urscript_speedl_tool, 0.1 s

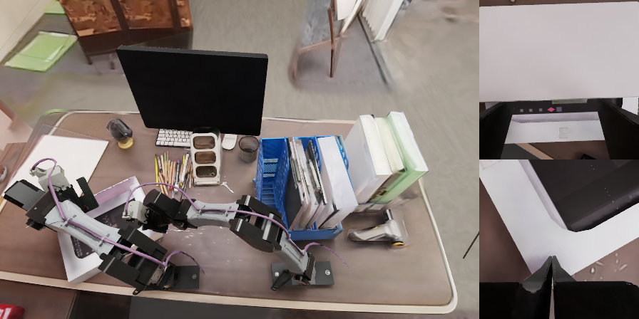R -320 896 279, -80 60 -4, -5 -1 100, 0. L -506 760 299, -31 78 55, 87 -1 50, 87. Camera 976, 0 84 54, 100 0 0

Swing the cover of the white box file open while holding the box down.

speedl(in_tool([0.000, 0.000, 0.000, 0.00, 0.00, 0.00]), a=5) # right
rq_move(255) # right
speedl(in_tool([0.139, 0.002, 0.054, 0.00, 0.01, 0.03]), a=5) # left
rq_move(0) # left
